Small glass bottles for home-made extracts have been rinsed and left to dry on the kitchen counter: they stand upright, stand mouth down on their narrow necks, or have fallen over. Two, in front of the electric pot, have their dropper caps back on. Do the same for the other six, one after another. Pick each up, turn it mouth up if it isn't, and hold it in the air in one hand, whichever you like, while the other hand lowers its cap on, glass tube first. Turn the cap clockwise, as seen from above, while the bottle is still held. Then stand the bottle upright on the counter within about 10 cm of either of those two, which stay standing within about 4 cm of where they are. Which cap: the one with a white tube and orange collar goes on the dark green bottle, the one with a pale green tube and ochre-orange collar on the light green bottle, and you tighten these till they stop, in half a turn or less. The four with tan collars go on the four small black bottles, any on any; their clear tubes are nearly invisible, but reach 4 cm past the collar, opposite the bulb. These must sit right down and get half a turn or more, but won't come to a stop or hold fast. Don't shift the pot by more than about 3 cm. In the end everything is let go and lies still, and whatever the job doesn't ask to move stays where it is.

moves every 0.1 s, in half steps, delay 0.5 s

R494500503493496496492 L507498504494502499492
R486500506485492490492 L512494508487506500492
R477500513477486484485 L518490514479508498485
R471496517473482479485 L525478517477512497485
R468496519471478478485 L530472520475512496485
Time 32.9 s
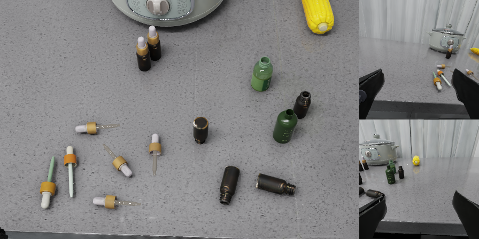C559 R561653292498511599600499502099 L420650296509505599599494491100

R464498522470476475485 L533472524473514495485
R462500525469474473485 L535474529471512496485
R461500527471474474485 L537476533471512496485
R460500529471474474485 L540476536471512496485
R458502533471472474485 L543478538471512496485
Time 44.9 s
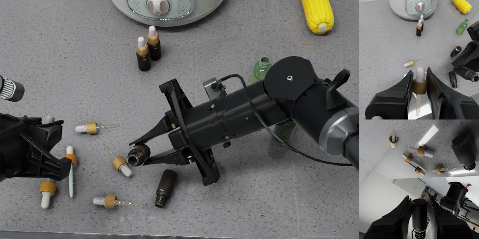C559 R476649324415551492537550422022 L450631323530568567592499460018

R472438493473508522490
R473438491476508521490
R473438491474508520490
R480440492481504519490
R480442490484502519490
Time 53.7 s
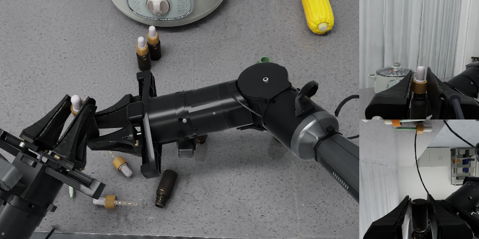C559 R461636323404526493507500400022 L463618324548472583586500450018

L498504499
L497508501
L498512499
L498516499
L497516501
L497514501
L497512501
L497510501
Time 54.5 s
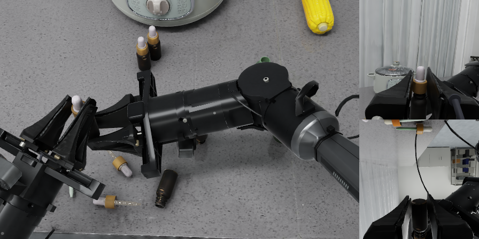C559 R461636323404526493507500400022 L463618324549473583586499449018

L497508501
L497508501
L497508501
L497506501
L497504501
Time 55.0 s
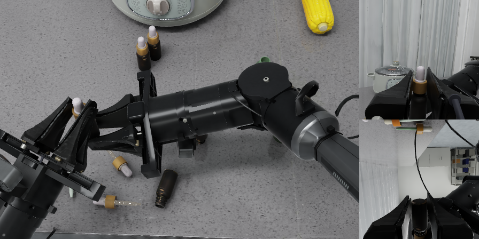C559 R461636323404526493507500400022 L463619324549472582586499449018

L497504501
L497504501
hold
L500500500
hold
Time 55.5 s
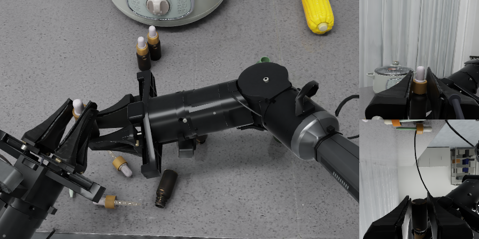C559 R461636323404526493507500400022 L463619324550472582586500448018

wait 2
L500500500500500500518
L500500500500500500518
L500500500500500500513
L503496499
L503496499
L503496499
L502496501
R501508498504500497490 L504502500493502505508
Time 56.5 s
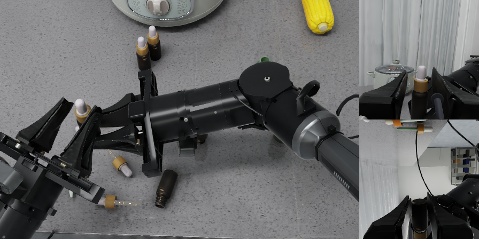C559 R461636324404526494506500400022 L463620324549473583586499449035

R504514497506500497490 L505508498483504511508
R507522499510502494490 L509514496473504518500
R509532500512504490490 L512516495467506521500
R511538501513504489490 L513520493463506524500
R513540500514504489490 L514522491460506525500
R513542497515502488490 L514522491460506525500
R513542497515502488490 L514522491460506525500
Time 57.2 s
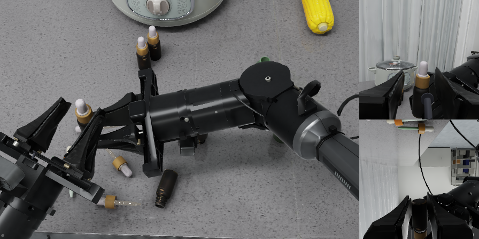C559 R462636324404526494507503400022 L463622324550481584586499449043

R512540499514502487490 L514522489460504525500
R512540499513502489490 L512522490460504525500
R511538497513500489490 L510522489460504525500
R511538497514500487490 L512526490459502524500
R511536497513500489490 L514532491456504524500
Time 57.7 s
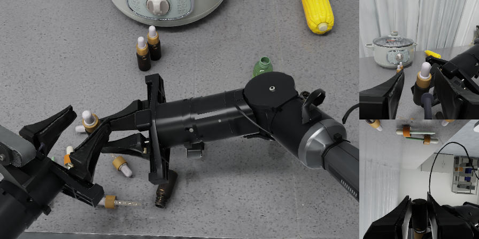C559 R464640324405531500504512401022 L464627324553513584585498447043

R511538497514500487490 L511532492456502524500
R510538494511498488490 L509532491457500527500
R510538494511498488490 L507532490457500527500
R510538494511498488490 L505534489457498527500
R510536494511498488490 L503532490459498526500
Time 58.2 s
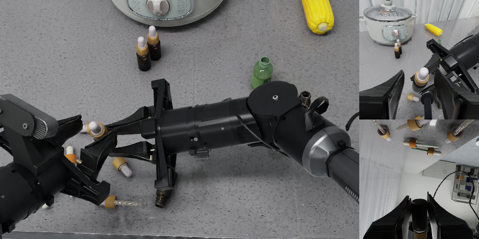C559 R466644325406535504503521402022 L466631322549545575584498446043

R507532495508498488490 L501524489469498520500
R505530494508498488490 L498520490474498520500
R506530492508496488490 L497520487473498522500
R506530492507496490490 L497520489474498520500
R506530492505496489490 L494520486474496520500
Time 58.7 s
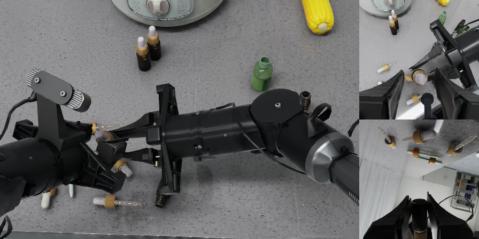C559 R468648325408539508503528404022 L468637321539572557585496447043

R508532493505496489490 L494520486474496520500
R506528492505498491490 L492514485480498517500
R505524491505496491490 L489508486487498511500
R504522493502496492490 L488504485492500507500
R502520492501496494490 L489504486495500506500
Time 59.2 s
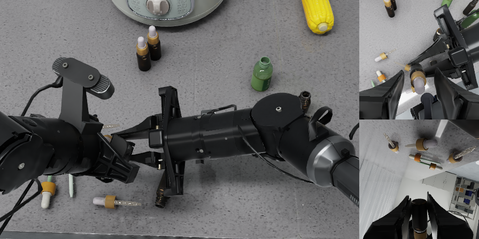C559 R469650326409541510504532405022 L469640321529585544586497449043

R502520492501498494490 L489504486495500506500
R502518492501496494490 L489504487495498506500
R501516494501498494490 L490502488495500504500
R502512496 L495500493
R501508498 L497498496
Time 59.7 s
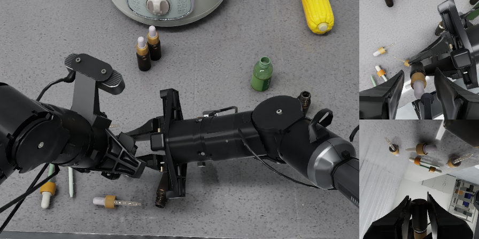C559 R470651326410542511505534406022 L469642321524590537587497450043

R501506498
hold
hold
hold
hold
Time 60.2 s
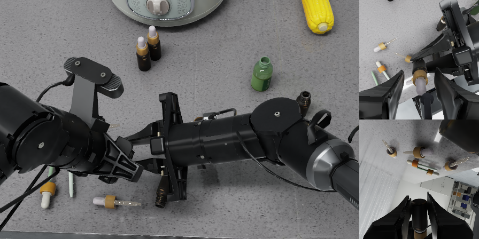C559 R470653325411544510507535407022 L468642319522591534587498450043

hold
L501500498
L503502499
L502502501489458483500
L502502501478416464500
L500502500471384451500
L499502502468372448500
L501504503468370445500
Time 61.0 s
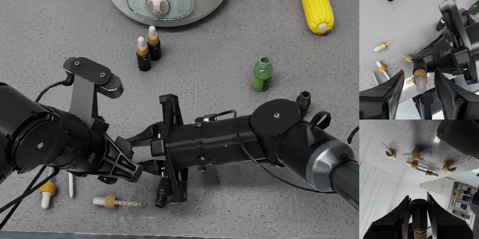C559 R470653324411545510507535406022 L468642319522591535587498450043

L501506503468370445500
L501506503468370445500
L501506503468370445500
L501506503478412464492
L501508503488454480492
